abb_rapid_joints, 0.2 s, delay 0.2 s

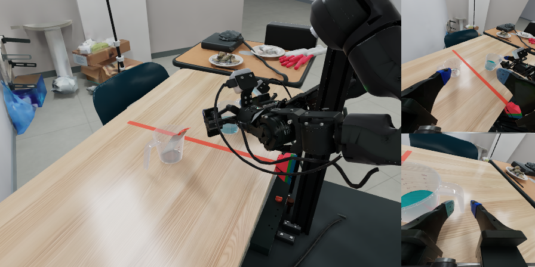R joints -18 2 -8 67 5 -26 24, 261 -195 54, 91 -29 -30, -23 -94 24, 33. L joints 46 -35 -7 120 -21 -23 -5, 216 115 217, 77 -59 -26, -60 -80 2, 94. Camera -6 688 565, 37 -74 -57, -90 -44 0
T_ROB_R: MoveAbsJ [-17.8,2.3,-8.0,66.9,4.7,-25.8,23.7], vmax, fine, tool0;
T_ROB_R: g_MoveTo 32.8;
T_ROB_L: MoveAbsJ [46.3,-34.7,-6.7,119.9,-21.3,-23.5,-5.2], vmax, fine, tool0;
T_ROB_L: g_MoveTo 93.6;

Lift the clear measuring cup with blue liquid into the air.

T_ROB_R: MoveAbsJ [-16.8,2.3,-8.0,65.4,4.9,-25.8,24.0], vmax, fine, tool0;
T_ROB_R: g_MoveTo 0.0;
T_ROB_L: MoveAbsJ [46.6,-34.7,-6.5,119.9,-21.5,-23.3,-5.5], vmax, fine, tool0;
